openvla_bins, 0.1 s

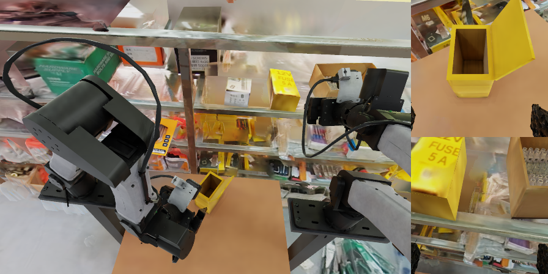R 323 -83 627, -4 -29 96, 100 -3 3, 93. L -42 189 668, 46 -8 88, 81 45 -38, 93. Camera 851, 0 -65 -76

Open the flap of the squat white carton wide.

128 128 128 128 128 128 255 137 118 116 127 133 124 254
